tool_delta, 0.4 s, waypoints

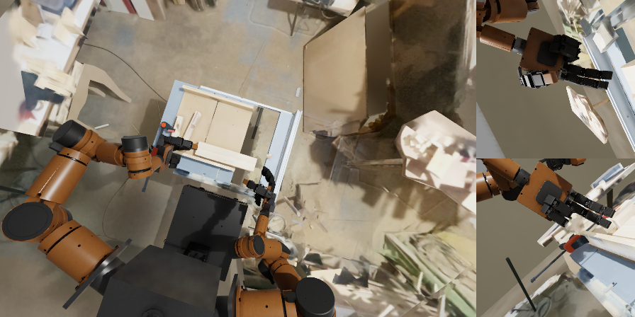R 56 972 -51, -85 10 51, -16 -98 -7, 150, tips -94 -46 167, -184 -207 115, -161 -231 111, -37 -91 43, -19 -109 35. L -223 949 99, 99 15 -6, -16 95 -25, 151, tips -94 46 167, -183 208 115, -160 232 110, -37 91 42, -18 109 35. Camera 1154, 0 100 7, 100 0 0

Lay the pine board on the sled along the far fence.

R500499508499500501500t500500500i501500501m501500501r500500499l500500499 L505505507497503506500t500500500i500500501m500500500r500500500l500500499
